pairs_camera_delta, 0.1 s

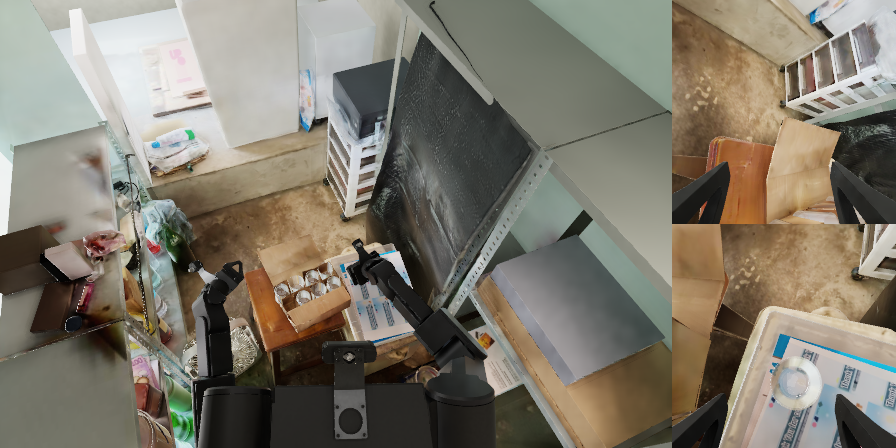R 71 138 1388, -38 -4 92, 82 -47 32, 69. L -316 141 1271, 19 -45 87, 67 -58 -45, 66. Camera 1289, 2 -55 -84

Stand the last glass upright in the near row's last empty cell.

R: position x=+11 y=+6 z=+14 rotation rx=-0.6 ry=+1.2 rz=+0.4 grip=+1 | L: position x=+0 y=+0 z=+0 rotation rx=-0.1 ry=-0.1 rz=+0.0 grip=+1
